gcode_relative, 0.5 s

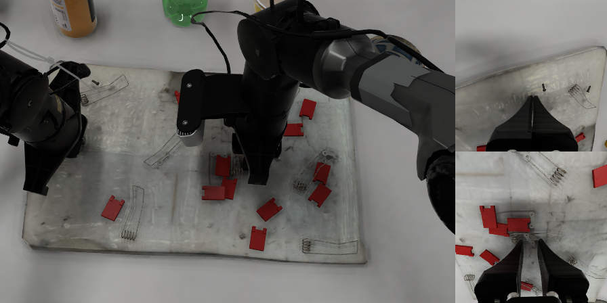R 334 -69 26, -7 4 -100, 100 -5 -7, 18. L 342 142 27, 25 -12 -96, 93 -23 27, 0. Camera -3 4 710, 44 -6 -89, 0 -100 7

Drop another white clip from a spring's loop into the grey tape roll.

T1 G91 G1 X0.9 Y-3.5 Z2.3 A0.0 B0.0 C0.0 S19.0
T2 G91 G1 X-0.8 Y0.5 Z-1.8 A0.1 B0.0 C0.4 S0.0
